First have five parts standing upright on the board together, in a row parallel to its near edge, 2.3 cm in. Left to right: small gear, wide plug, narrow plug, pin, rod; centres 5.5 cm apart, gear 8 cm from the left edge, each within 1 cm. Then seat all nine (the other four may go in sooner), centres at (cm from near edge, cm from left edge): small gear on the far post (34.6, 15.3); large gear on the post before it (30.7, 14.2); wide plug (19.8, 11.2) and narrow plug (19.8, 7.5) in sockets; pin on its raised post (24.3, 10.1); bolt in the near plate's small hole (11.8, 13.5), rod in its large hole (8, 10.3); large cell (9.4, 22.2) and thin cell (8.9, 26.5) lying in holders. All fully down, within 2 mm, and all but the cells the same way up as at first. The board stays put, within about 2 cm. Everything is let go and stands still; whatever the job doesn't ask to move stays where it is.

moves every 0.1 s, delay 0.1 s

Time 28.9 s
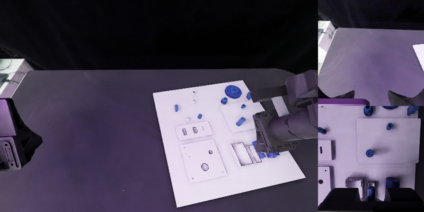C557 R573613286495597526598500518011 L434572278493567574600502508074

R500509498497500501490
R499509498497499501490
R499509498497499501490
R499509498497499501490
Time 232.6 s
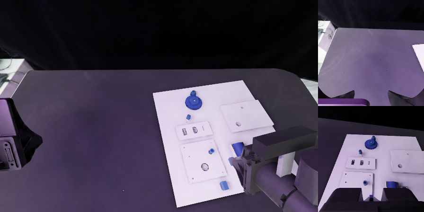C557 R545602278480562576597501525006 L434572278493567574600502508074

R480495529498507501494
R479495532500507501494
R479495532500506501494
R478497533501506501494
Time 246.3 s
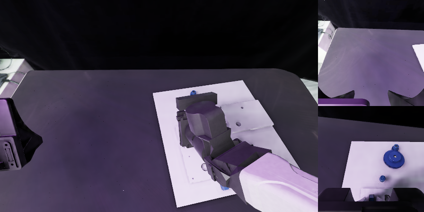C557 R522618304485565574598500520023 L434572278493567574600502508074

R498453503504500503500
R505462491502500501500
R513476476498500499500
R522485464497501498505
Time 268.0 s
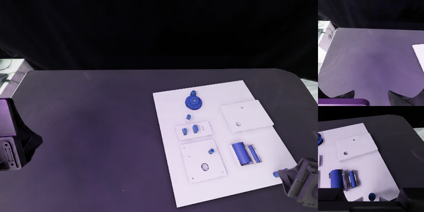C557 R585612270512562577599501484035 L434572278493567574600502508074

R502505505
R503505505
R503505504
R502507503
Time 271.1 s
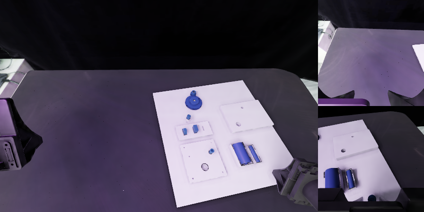C557 R585616271513562577599500484035 L434572278493567574600502508074

R503490507
R502492505502500499500
R501495504
R501497502501500500500
R501497502
R501497502
R500497502
R501497502
R501497502
R500497502
R500497502
R500497502
R501497502
R501497502
R501497502
R500497502
R500497502
R500497502500500500466
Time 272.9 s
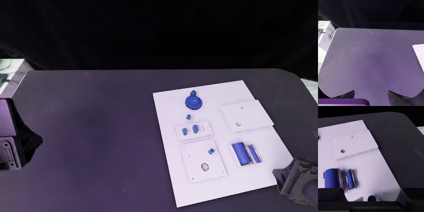C557 R585616271513562577599500483035 L434572278493567574600502508074

R501497502500500500466
R501497502500500500480
R501497502501500500488
R501497502501500500488
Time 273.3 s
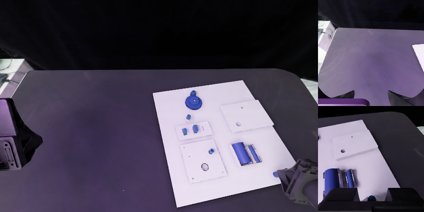C557 R585616271513562577599501483013 L434572278493567574600502508074

R500497502501500500488
R500497502
R500497502
R501497502
R501497502
R501497502
R501497502
R500497502
R500497502
R500497502
R501497502
R501497502
R501497502
R500497502
R501484504502499499490
R501471505504499498490
R496462505504498499490
R491458504503496499490
R477465501500493500490
R465475497497489501490
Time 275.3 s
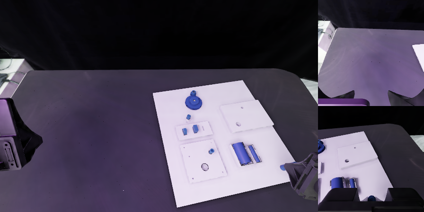C557 R584604275512555582599499486013 L434572278493567574600502508074

R467486493495490501490
R467489493495491501490
R465489494496491501490
R463487497497490501490
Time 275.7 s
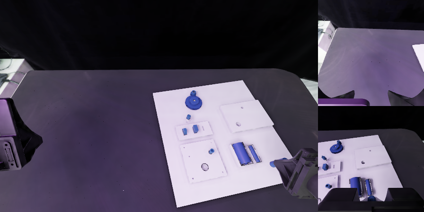C557 R571601275500557582600500500013 L434572278493567574600502508074

R462487501498489500490
R463489504498490500490
R463493506498489500490
R462497505497489500490
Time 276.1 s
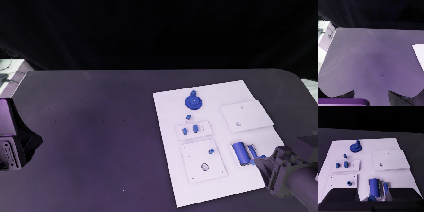C557 R557599276487558580599500516013 L434572278493567574600502508074

R461496505499489500490
R461493506501489500490
R464497506501490500490
R468502507502491500490
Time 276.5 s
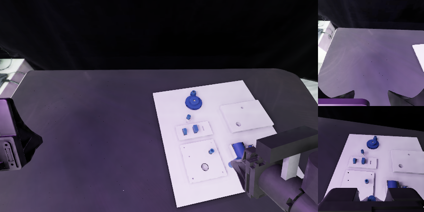C557 R545602275476562575595501530013 L434572278493567574600502508074

R472504507502492500490
R478502506502494500490
R484505506502496500490
R489507505502497500490
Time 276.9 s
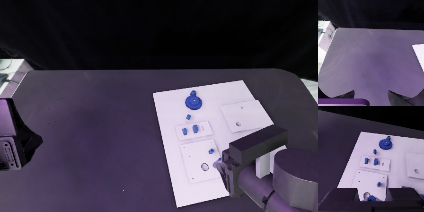C557 R537605275470562572592501538013 L434572278493567574600502508074

R491509505
R493511502
R494512500500498500490
R497512499
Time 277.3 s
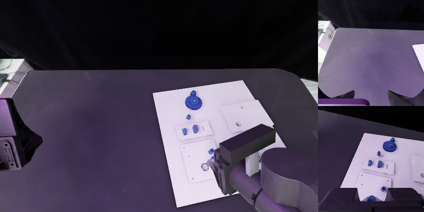C557 R534607277468561572592500540013 L434572278493567574600502508074

R499512499
R499513499
R499512498
R499509498
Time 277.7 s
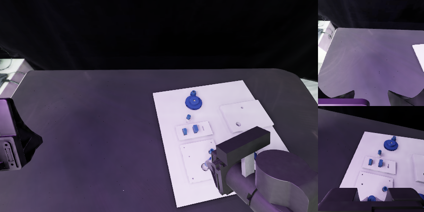C557 R534609277468561572592500540013 L434572278493567574600502508074

R499505498
R499505498
R500505498
R500506497
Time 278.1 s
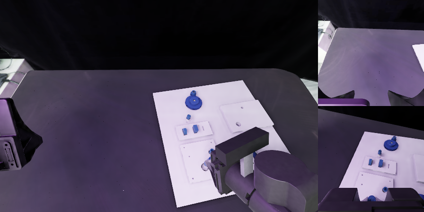C557 R534609277468560573592500540013 L434572278493567574600502508074

R500506496
R500506496
R500507496
R500506496
R500507496
R500507496
R500507496
R500507496
R500502495500499500490
R500497495503499501490
R500496495503499501490
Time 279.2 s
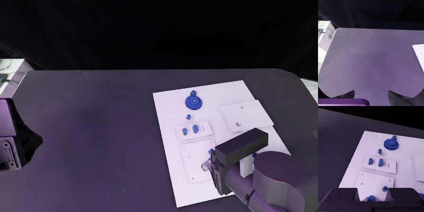C557 R534611276468561572592500540012 L434572278493567574600502508074

R499494496504499501490
R499498497502499501490
R499503498500499500490
R500505498
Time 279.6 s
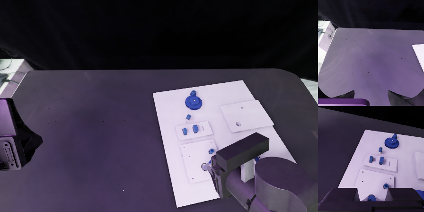C557 R534611275467560573591500541012 L434572278493567574600502508074

R500506499499500500490
R500507498
R500506499
R499500501
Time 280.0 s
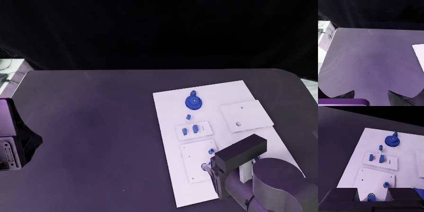C557 R534613275468561572591500541012 L434572278493567574600502508074

R498494504502500501490
R498494504
R498494504
R498494503
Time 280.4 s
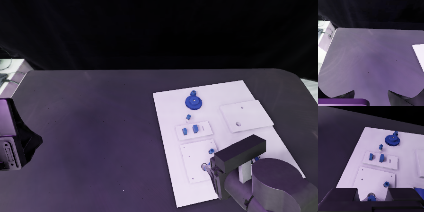C557 R534613275468561572591500541012 L434572278493567574600502508074

R498494503
R498495503
R498495502
R498495503
R498495502
R498495502
R498495502
R498495503
R499495503
R499495502
R500489508502501501490
R501484514504502502490
R501484514504502502490
R500485514504502502490
R500485513504502502490
R500486512503502501490
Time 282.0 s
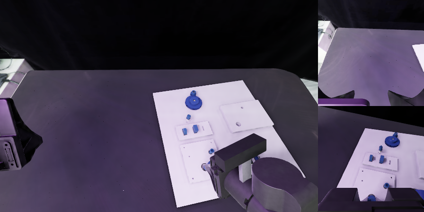C557 R534613276467560573591501541012 L434572278493567574600502508074

R497485510503500501490
R494486509503499501490
R495489506
R497493504501500501490
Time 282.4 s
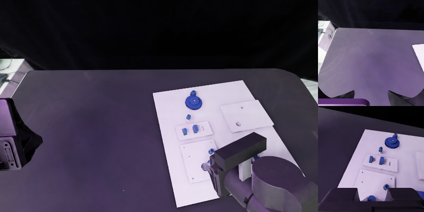C557 R534612276467560573591501540012 L434572278493567574600502508074

R499496503
R499498501500500500490
R500500500
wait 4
R500503499498500499490
R500506499
R500509499496500499490
R500509498496500499490
R500506499
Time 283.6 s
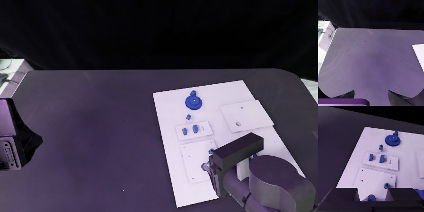C557 R534614276468562572591501540012 L434572278493567574600502508074

R500505500
R500505500
R500505500
R500506499498500499490
